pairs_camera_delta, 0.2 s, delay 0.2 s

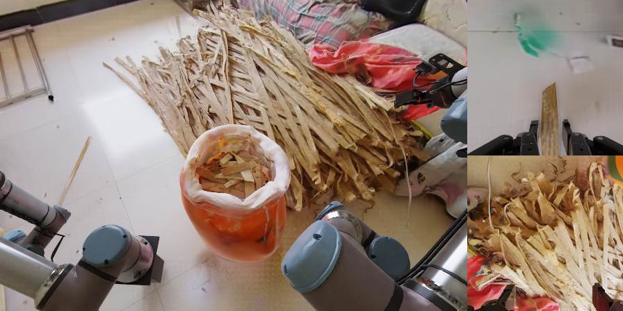R 503 -146 721, -1 3 100, -100 -1 -1, 88. L -756 577 1093, 26 86 43, -87 41 -28, 30. Camera 1265, 2 -53 -85

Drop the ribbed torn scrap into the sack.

L: position x=+0 y=+0 z=+0 grip=-30
